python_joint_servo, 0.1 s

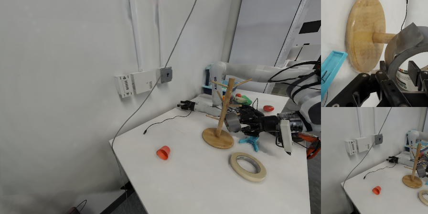R joints -44 37 16 -122 114 133 -73, 622 -170 84, 84 36 -40, 36 18 91, 39. Camera 519 411 454, 71 -54 -45, -63 -77 -6
arm.servo_j([-0.770, 0.649, 0.281, -2.129, 1.990, 2.321, -1.282])
arm.gripper.move(0.039)

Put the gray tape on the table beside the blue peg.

arm.servo_j([-0.765, 0.678, 0.278, -2.109, 1.975, 2.309, -1.292])
